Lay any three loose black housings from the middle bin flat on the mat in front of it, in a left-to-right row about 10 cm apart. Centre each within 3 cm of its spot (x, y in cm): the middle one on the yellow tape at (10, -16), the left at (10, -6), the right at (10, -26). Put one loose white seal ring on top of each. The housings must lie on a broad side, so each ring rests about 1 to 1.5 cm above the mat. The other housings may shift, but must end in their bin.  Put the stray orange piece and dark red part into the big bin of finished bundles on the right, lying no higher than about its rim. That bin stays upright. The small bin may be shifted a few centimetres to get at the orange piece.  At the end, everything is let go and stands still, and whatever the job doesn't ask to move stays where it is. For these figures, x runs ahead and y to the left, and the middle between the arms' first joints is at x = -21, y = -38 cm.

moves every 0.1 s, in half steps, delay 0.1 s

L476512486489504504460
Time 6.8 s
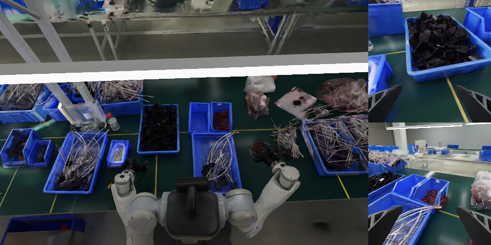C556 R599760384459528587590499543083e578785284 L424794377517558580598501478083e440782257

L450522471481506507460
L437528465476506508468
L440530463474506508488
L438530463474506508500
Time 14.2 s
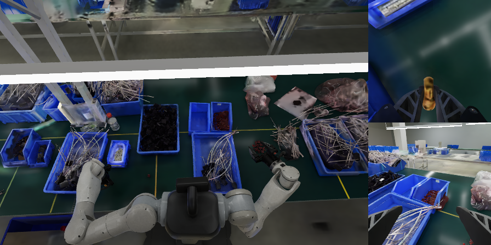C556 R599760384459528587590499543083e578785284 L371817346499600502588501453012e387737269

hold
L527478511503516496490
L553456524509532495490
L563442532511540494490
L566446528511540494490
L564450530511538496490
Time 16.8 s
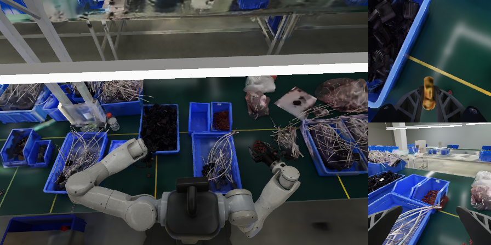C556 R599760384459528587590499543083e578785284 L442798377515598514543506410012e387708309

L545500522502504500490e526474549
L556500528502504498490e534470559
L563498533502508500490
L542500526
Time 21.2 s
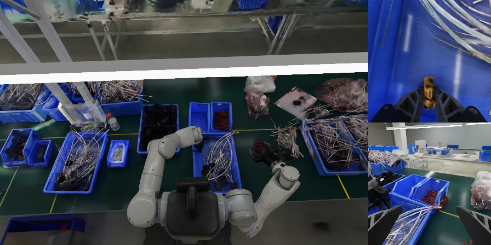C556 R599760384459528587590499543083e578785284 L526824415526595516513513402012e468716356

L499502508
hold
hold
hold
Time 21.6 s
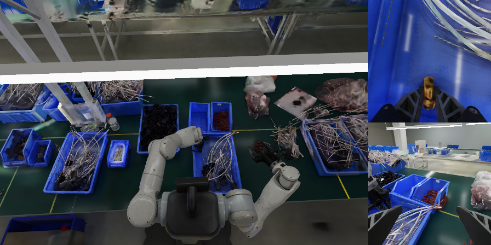C556 R599760384459528587590499543083e578785284 L526825415525595517513514402012e469716356

hold
L502500500500500500528
L500500500500500500528
L500500500500500500522
hold
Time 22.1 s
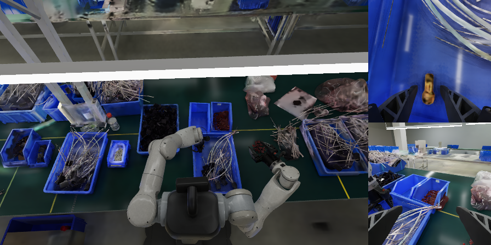C556 R599760384459528587590499543083e578785284 L526824416525595517513514402037e469716356

hold
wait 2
L495468495498500502500
L489434492498502502500
L471406489499506504500
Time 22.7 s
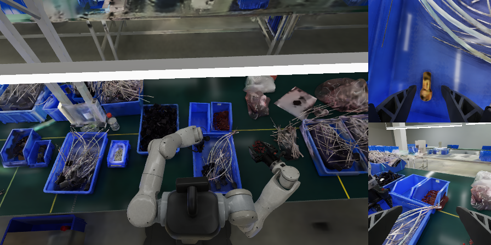C556 R599760384459528587590499543083e578785284 L525821415525596516512513402039e468712355

L454402474499510508500
L441404463497512508500
L437412456497512508500
L435446456497510508500
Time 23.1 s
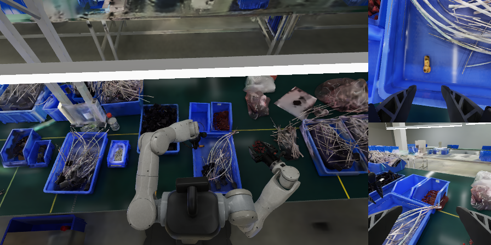C556 R599760384459528587590499543083e578785284 L515802410521597513505512401039e460694353

L438476459497510508500
L436492458497510508500
L460492475499506504500e463482489
L458504472497504504500e461492493
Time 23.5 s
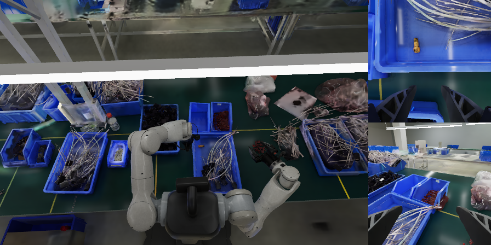C556 R599760384459528587590499543083e578785284 L503796402517598510498511401039e452684348

L451512467497506504500
L440516461497506504500
L460510475
L458512474499504504500
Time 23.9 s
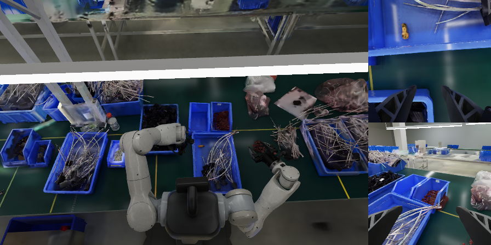C556 R599760384459528587590499543083e578785284 L493798396515598508494509401039e445681346

L449512469499508504500
L438516463497506506500
L458510474
L460510475499504504500e467500492
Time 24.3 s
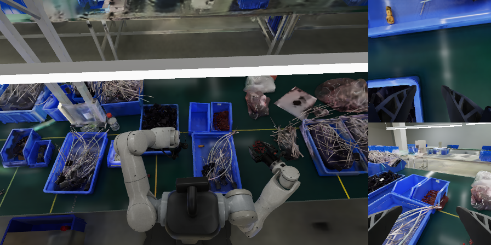C556 R599760384459528587590499543083e578785284 L483801390513599506490507401039e440680344

L448514471499508504500e459500489
L440518461497506504500
L460510475
L460510475500504502500
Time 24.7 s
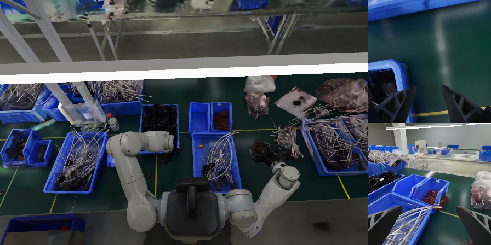C556 R599760384459528587590499543083e578785284 L473804384510599504486506401039e433679342

L450512471499508504500
L438518461497506506500
L462510475
L460510475500504502500e470504487
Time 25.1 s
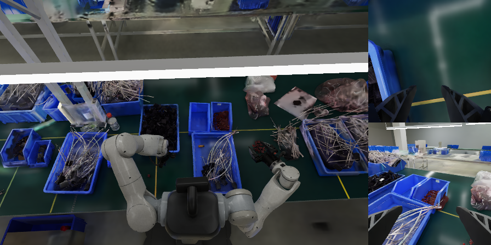C556 R599760384459528587590499543083e578785284 L463807378507600503481504402039e429678340

L450512471499508504500e462504483
L440518461497506506500
L462510475
L460510475500504502500
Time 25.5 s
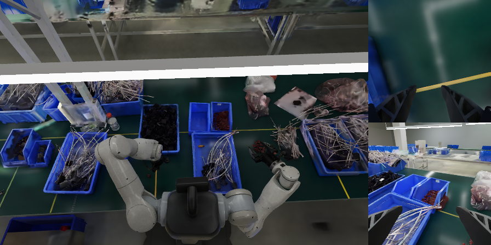C556 R599760384459528587590499543083e578785284 L453810372504600502477503403039e423679337

L448514471499506504500
L445516464497504504500
L461510477500504502500
L471514483
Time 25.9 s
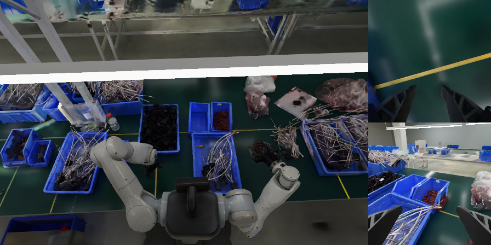C556 R599760384459528587590499543083e578785284 L443813366502600501473501404039e420679335

L478518486500502502500e480514497
L480520486
L486516489498502500500
L487512494
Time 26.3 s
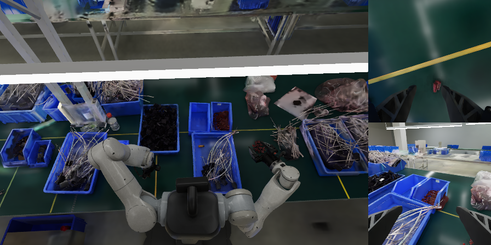C556 R599760384459528587590499543083e578785284 L439816363501600500472500404039e417681334

L489510496
L492508497502500502500
L492508497
L495508495
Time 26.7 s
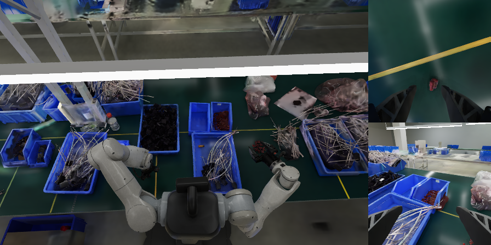C556 R599760384459528587590499543083e578785284 L437818362500600500471500404039e416682335

L493508495498502500500
L492508497
L494504499
hold
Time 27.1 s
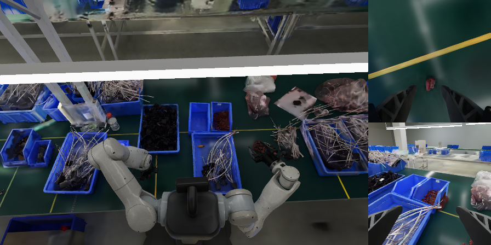C556 R599760384459528587590499543083e578785284 L435820361500600499470499404039e416683335

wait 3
L498510502
L496520501
L496522499
L500516500
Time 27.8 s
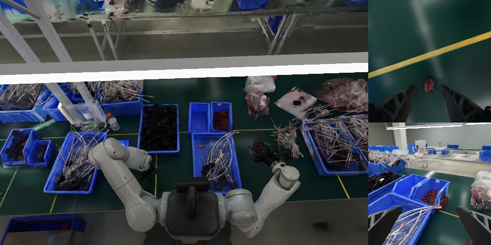C556 R599760384459528587590499543083e578785284 L435822361500600499470499404039e416684336

L502512502
L501512504
L499512504
L500510502
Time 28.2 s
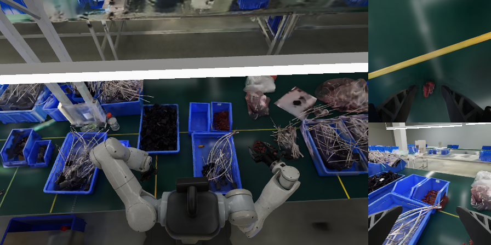C556 R599760384459528587590499543083e578785284 L435825360500600499471499404039e416687338

L500510502
L502508502
L502504502
hold
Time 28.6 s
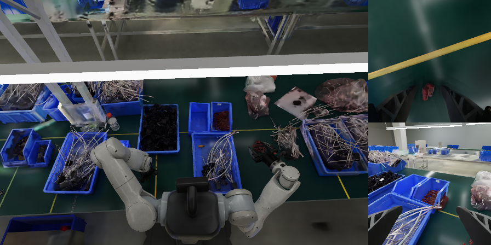C556 R599760384459528587590499543083e578785284 L435827360500600499471499404039e416688338

hold
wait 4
L500500502502500500461
L500500502502500500461
L500500498500500500475
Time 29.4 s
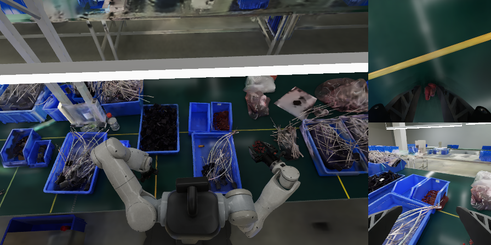C556 R599760384459528587590499543083e578785284 L435827361500600500471500404019e416688339

L500500498500500500488
L500500498500500500488
L500500498500500500488
L500488500
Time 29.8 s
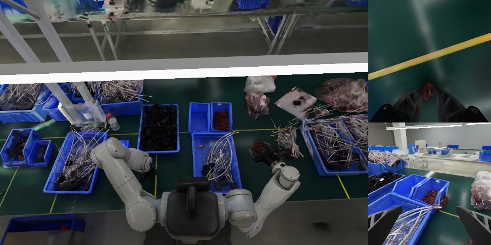C556 R599760384459528587590499543083e578785284 L435827361500600500471500404013e416688338

L498474500
L498450502
L500434500
L502458500
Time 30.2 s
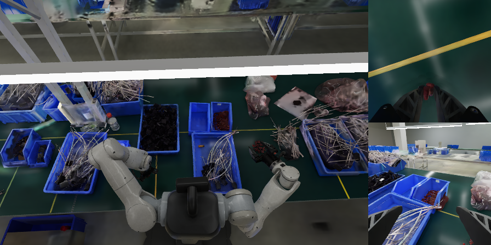C556 R599760384459528587590499543083e578785284 L434820361500600500470500404013e416683335

L502488498
hold
hold
hold
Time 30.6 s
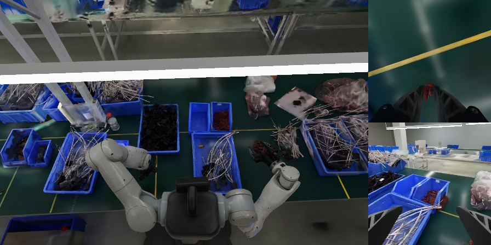C556 R599760384459528587590499543083e578785284 L435816361500600500470500405013e416679332

L532472514501496496490
L566442530501492494490
L581426545505492493490
L580428541505490493490e505478483
L582434541503490492490e504488490
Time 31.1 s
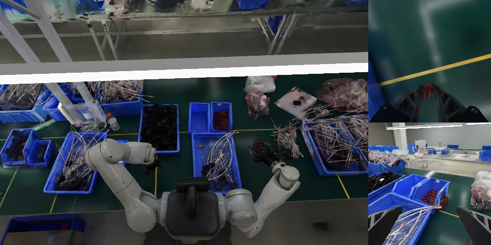C556 R599760384459528587590499543083e578785284 L447805366504600501477502403013e418675330

L588438544504490490490
L578456544505492493490
L568472538505494495490
L563482533503494496490
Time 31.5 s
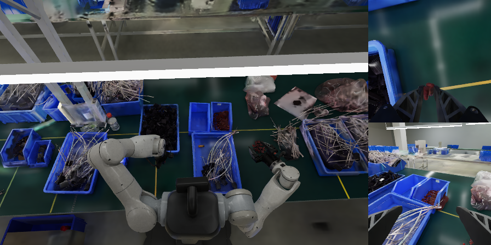C556 R599760384459528587590499543083e578785284 L464795374510599504484505401013e420673330

L539488523
L541494523503496496490e507516519
L556498528503492496490e513522529
L569498535503492494490
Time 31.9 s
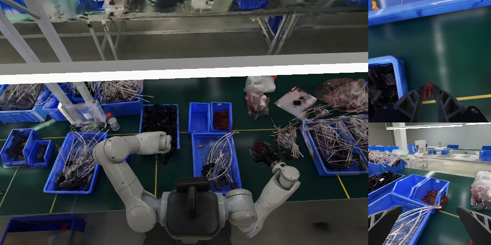C556 R599760384459528587590499543083e578785284 L474793379512599506488507401013e424675334

L543498522
L541500523503496496490
L556500530503494496490
L569500535503494494490
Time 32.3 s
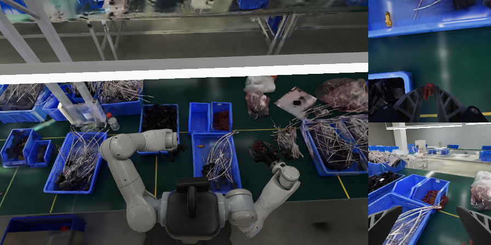C556 R599760384459528587590499543083e578785284 L484793383514599507493508401013e429678339

L543498524
L541500523502496498490
L556500528503494496490
L569500533503494494490e532530528
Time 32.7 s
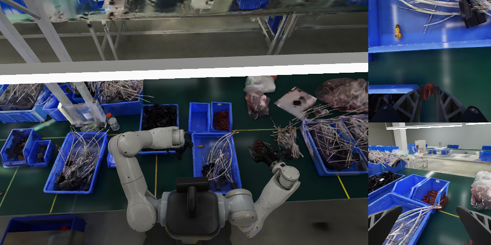C556 R599760384459528587590499543083e578785284 L495793388516598509497510401013e435681344

L541498523e515524519
L543508522503496496490
L556516528503494494490
L568520530501492494490
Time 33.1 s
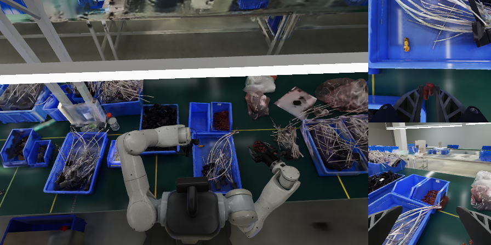C556 R599760384459528587590499543083e578785284 L505794393519598511501511401013e440686348

L539510523503494496490
L533524520503496496490
L541542521503494496490
L551552521501492494490
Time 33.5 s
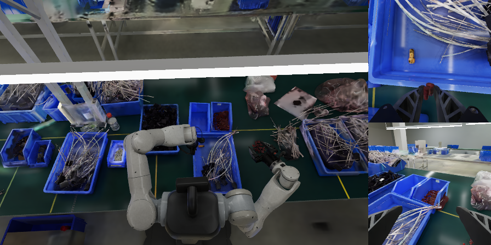C556 R599760384459528587590499543083e578785284 L514799398521597513505513401013e446692352

L532530516501496496490
L526534515503496496490
L531548518503494494490
L537560511501494494490
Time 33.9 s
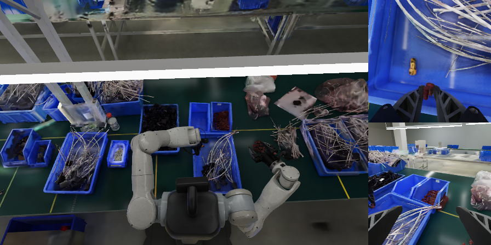C556 R599760384459528587590499543083e578785284 L521807401523596516510514401013e452700355

L524538512501494496490
L511532506e532510502
L505534507e535504500
L501532506
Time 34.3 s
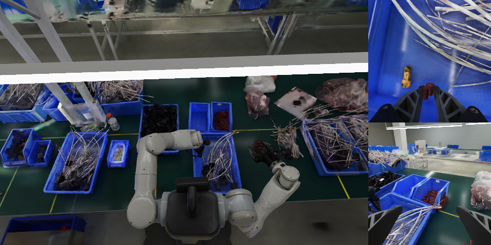C556 R599760384459528587590499543083e578785284 L525816402526595516513513402013e457706356

L501526506
L504522503
L504518503e525500498
L502514502e527494497
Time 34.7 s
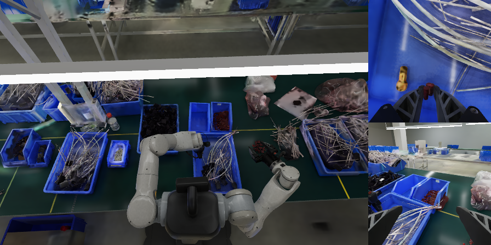C556 R599760384459528587590499543083e578785284 L525821402525595516513513402013e460709356

L501510506
L501508506
L504510503
L502510500
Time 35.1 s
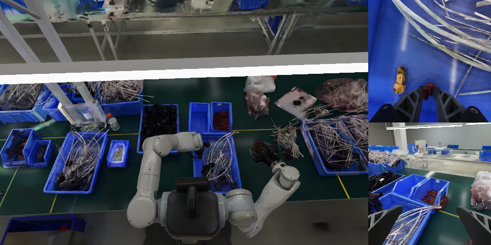C556 R599760384459528587590499543083e578785284 L525823403525595516513513402013e463709356

L502508500e521496496
L502504502e519492495
L501498506
L501498504
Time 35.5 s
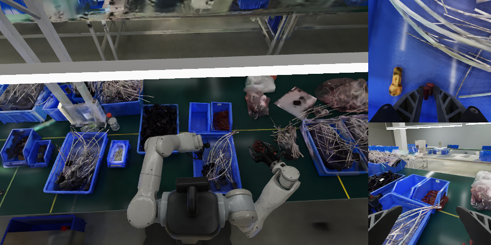C556 R599760384459528587590499543083e578785284 L525825403525595516513513402013e466709356

hold
hold
L502498502502500500527
L500498502502500500527
